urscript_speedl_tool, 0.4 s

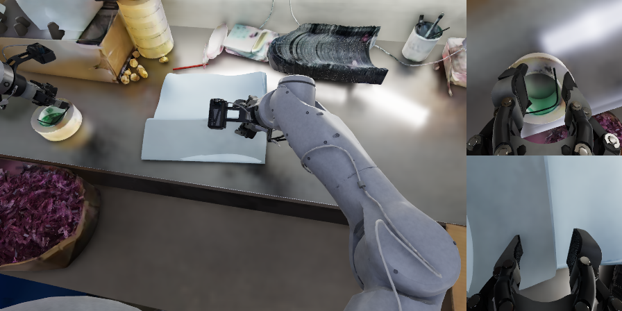R -28 647 453, -49 77 41, 12 -41 90, 61. L -545 618 522, 22 92 31, 84 -2 -54, 40. Camera 697, -6 88 47, 100 7 0

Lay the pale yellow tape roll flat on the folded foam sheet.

speedl(in_tool([0.000, 0.000, -0.001, 0.00, 0.00, 0.00]), a=5) # right
rq_move(125) # right
speedl(in_tool([-0.084, -0.120, -0.030, 0.17, -0.12, -0.36]), a=5) # left
rq_move(148) # left
